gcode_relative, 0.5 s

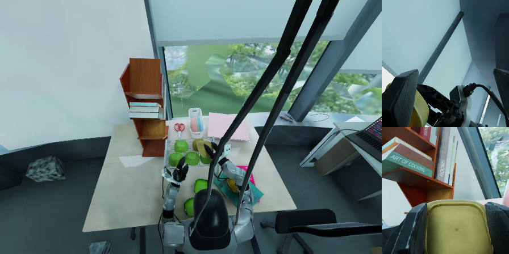R 379 -47 330, 86 49 12, 50 -76 -41, 48. L 278 82 340, 48 -42 77, -88 -20 44, 63. Camera -115 66 1021, 67 -3 -74, -6 -100 -1

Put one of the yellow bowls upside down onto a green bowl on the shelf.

T1 G91 G1 X19.3 Y3.1 Z-41.4 A-15.9 B7.9 C-11.4 S4.2
T2 G91 G1 X10.2 Y12.4 Z-13.7 A-3.9 B1.1 C-1.6 S63.3
